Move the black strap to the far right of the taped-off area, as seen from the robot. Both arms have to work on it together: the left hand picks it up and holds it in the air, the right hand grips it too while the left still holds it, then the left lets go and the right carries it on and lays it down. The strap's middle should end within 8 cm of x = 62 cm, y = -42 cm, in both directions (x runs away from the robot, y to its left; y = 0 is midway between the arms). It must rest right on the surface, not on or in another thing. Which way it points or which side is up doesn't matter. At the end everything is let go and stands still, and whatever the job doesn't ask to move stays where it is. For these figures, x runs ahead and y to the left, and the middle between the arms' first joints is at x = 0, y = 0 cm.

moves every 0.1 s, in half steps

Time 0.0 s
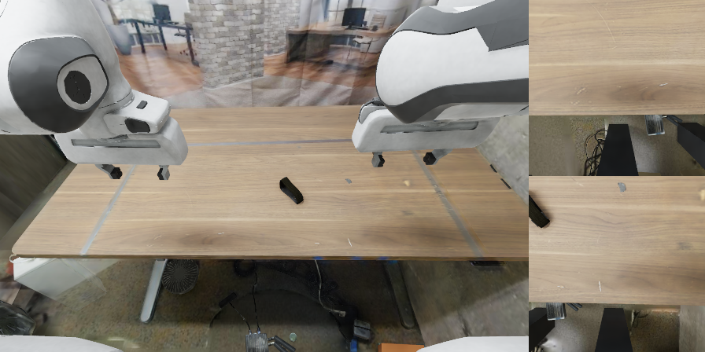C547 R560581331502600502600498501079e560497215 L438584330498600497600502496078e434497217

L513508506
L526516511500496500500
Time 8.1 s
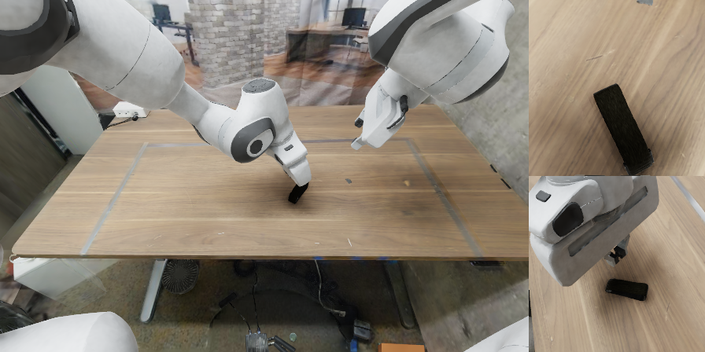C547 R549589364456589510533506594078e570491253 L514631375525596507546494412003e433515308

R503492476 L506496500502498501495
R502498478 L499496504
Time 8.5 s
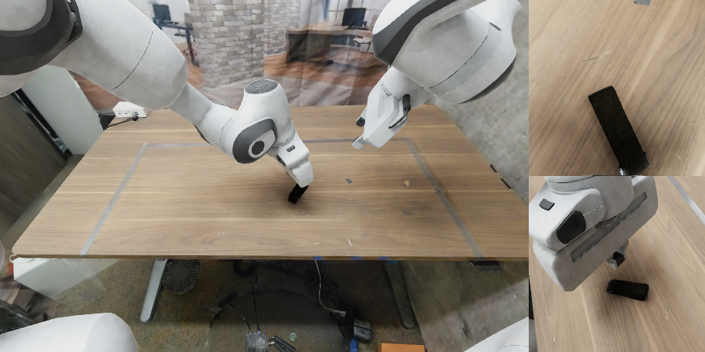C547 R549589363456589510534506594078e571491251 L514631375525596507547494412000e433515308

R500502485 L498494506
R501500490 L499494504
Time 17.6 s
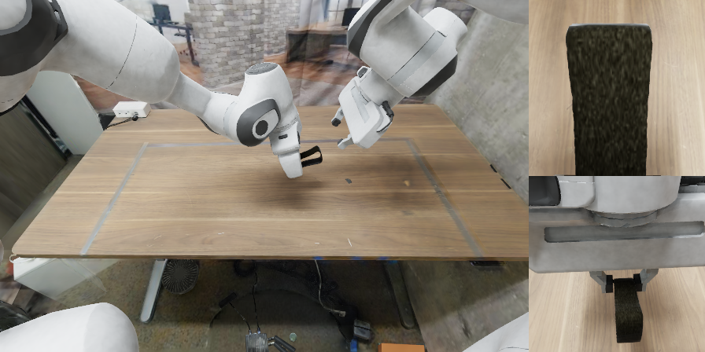C547 R540599375447584501503500600077e558494273 L519625379531595501501501400027e427519312

R445594520500496494495
R459590522500496494495
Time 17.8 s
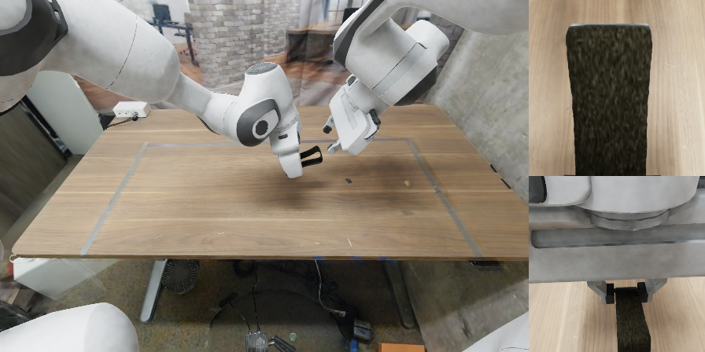C547 R535604375447585500502501600069e555495275 L519624379531595501501501400027e427519312

R471580521500498494495
R481564522502498494495
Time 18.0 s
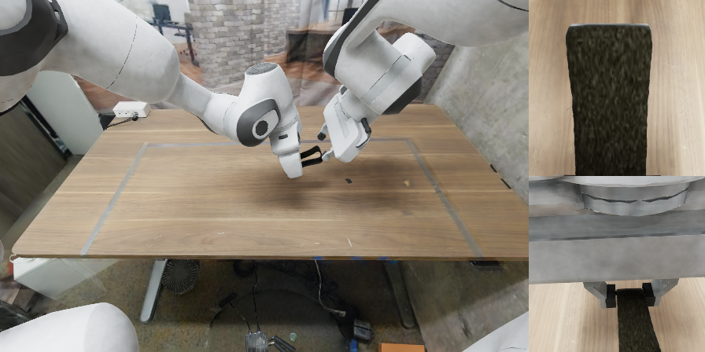C547 R533609375447585500502502600064e553496278 L519624379532595501501501400027e427519312

R487548523504498495495
R494534523503498497496
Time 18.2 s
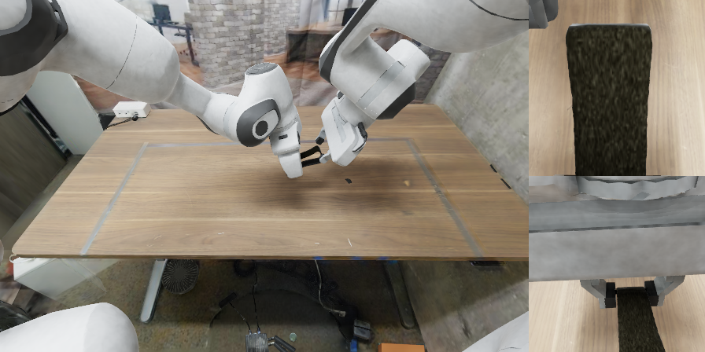C547 R532611375447585500502502600061e552497280 L519625379532595501501501400027e427519312

R495524524503498497495
R497520524503498497495
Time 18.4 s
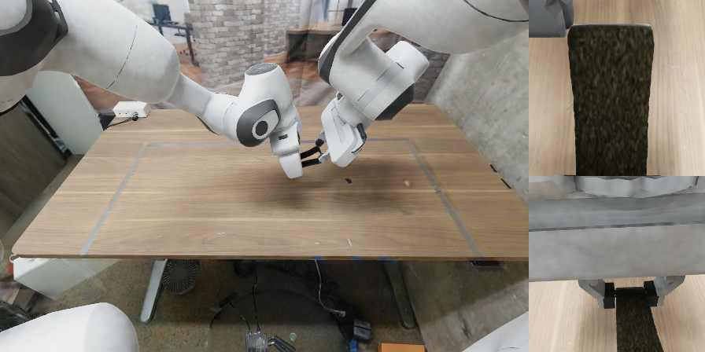C547 R532611375447585500502502600052e551497280 L519625379532595501501501400027e427519312

R498520522503498497495
R498520522503498497495
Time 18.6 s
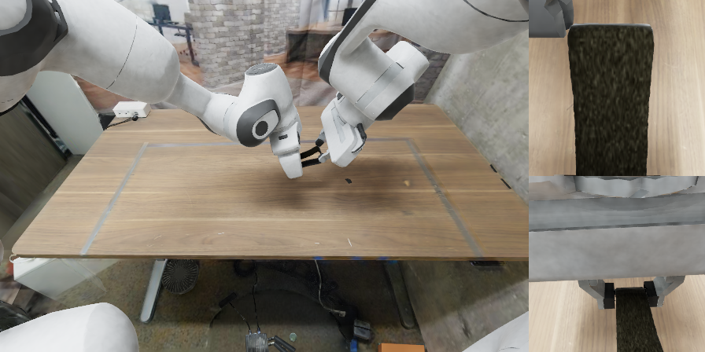C547 R532611375447585500502502600051e551497280 L519625379532595501501501400027e427519312

R498520522503498497495
R498520522501498496495
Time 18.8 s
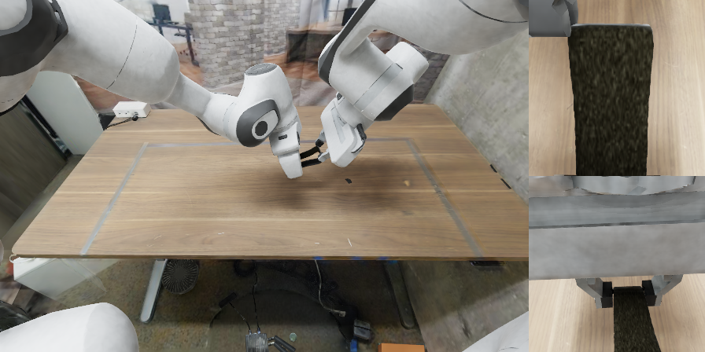C547 R532612376447585501502501600043e551497281 L519625379531595501501501400027e427519312

R499518518501498496495
R499514512499498496495
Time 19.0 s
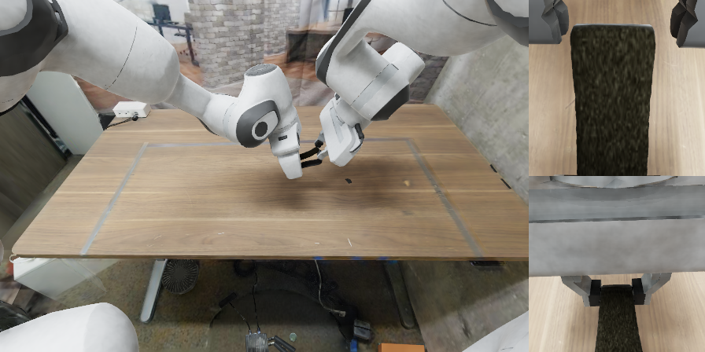C547 R532613378448585501502500600034e550498282 L519625379531595501501501400027e427519312

R499508502499498498495 L501496502
R502498501500500500495
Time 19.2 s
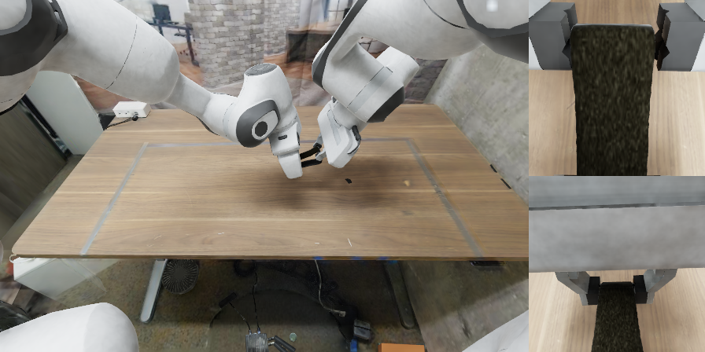C547 R531615378450586500501501600028e548499284 L519625379532595501501501400027e427519311

R504490499499502502495
R505488497499502502495
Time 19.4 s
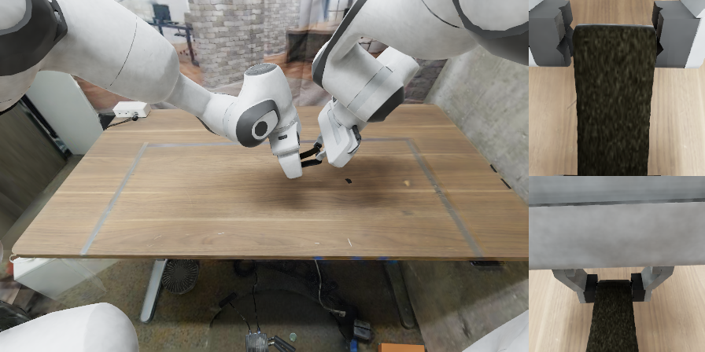C547 R531615379450586500501501600027e548499284 L519625379532595502501501400027e427519311

R501490496499500502495
R499490496499500502495
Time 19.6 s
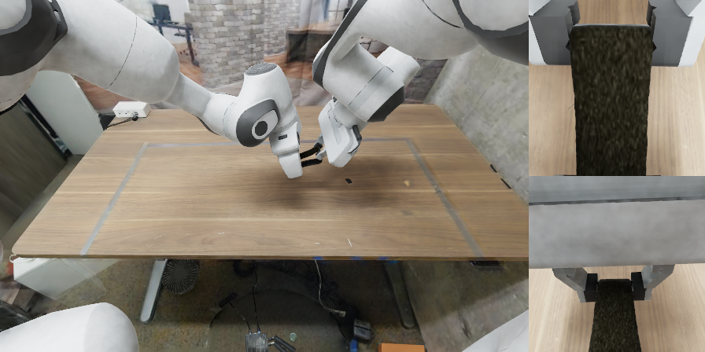C547 R532615379450586500501501600024e548499284 L519625379532595502501501400027e427519311

R499490496499500502495
R499490496499500502495
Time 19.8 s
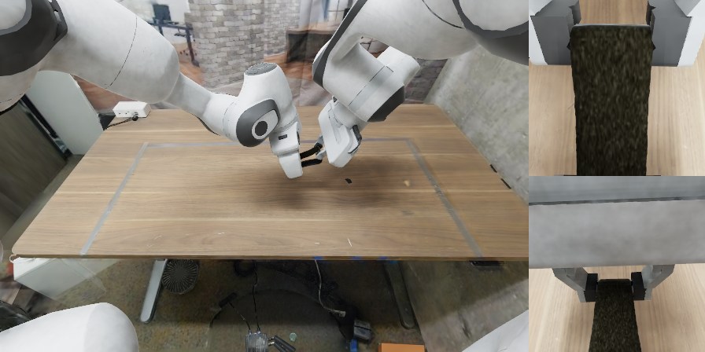C547 R532615379450586500501501600024e548499284 L519624379532595502501501400027e427519311

R499490496499500502508
R499492496
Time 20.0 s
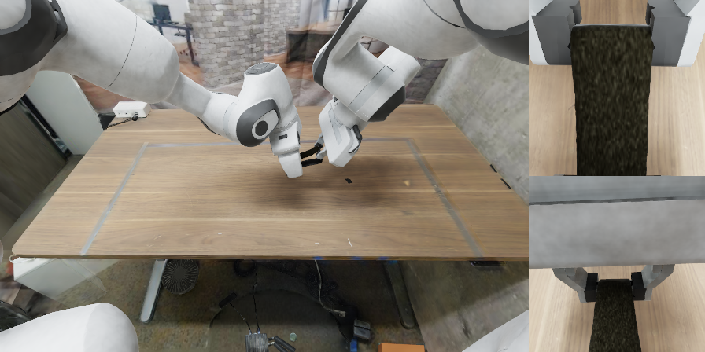C547 R532615379450586500501501600023e548499284 L519624379532595502501502400027e427519311

R499492496
R497494495
R497494495
R497494495 L498504499
R497494495 L498504499
R497496495 L498504499
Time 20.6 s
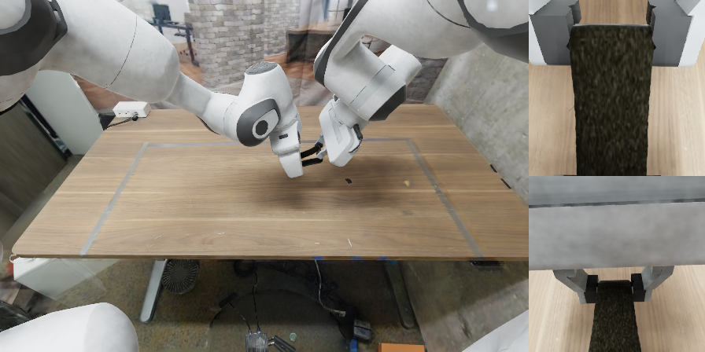C547 R532614379449586500501501600024e548499284 L519624379532595502501502400027e427519311

R497496495 L498504499
R499498496 L498504499
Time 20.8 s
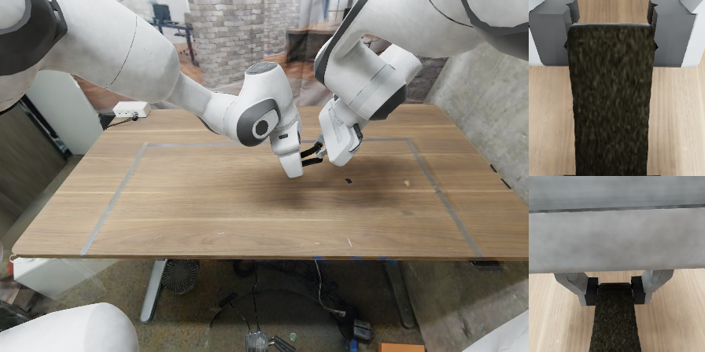C547 R531614379449586500501501600024e549499283 L519624379532595502501502400027e427519311

R499500496 L498504499
R501502496 L498504499
R501502496 L498504499
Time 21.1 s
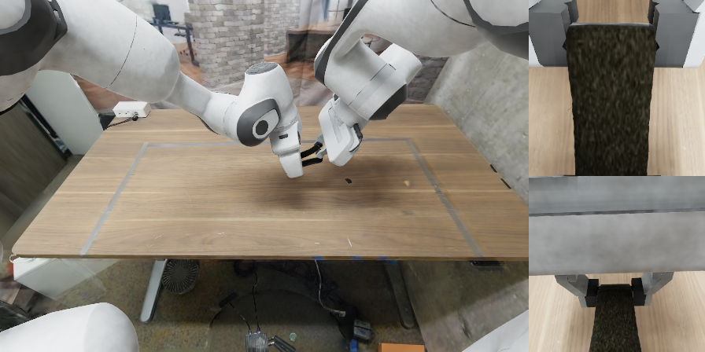C547 R531614378449586500501501600024e549499283 L519624379532595501501501400027e427519311

R501502496
R503502497
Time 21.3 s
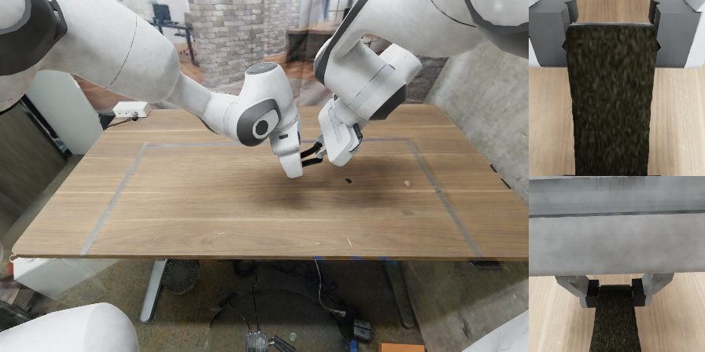C547 R531614378448586500501501600024e549499283 L519624379531595501501501400027e427519311

R502502499
R502502499 L499502502499500498540
